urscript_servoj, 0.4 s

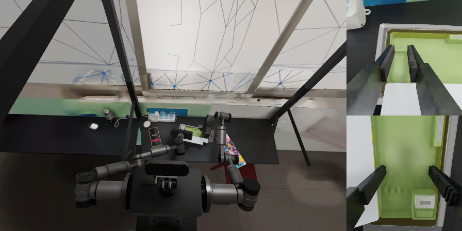R joints 148 -90 -85 -49 8 105 -80, 513 -250 39, 4 21 -98, 98 -19 0, 57. L joints -121 -128 159 -36 23 63 -73, 537 -106 56, 66 -14 -74, -18 -98 2, 17. Camera -134 -8 1361, 52 -1 -85, 2 -100 3
servoj([2.5748, -1.5715, -1.4834, -0.8523, 0.1386, 1.8245, -1.3900]) # right
rq_move(96) # right
servoj([-2.1118, -2.2335, 2.7798, -0.6363, 0.3984, 1.1055, -1.2770]) # left
rq_move(207) # left

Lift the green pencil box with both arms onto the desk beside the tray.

rq_move(51) # right
servoj([-2.0792, -2.2404, 2.7144, -0.6551, 0.4687, 1.1113, -1.2336]) # left
rq_move(204) # left
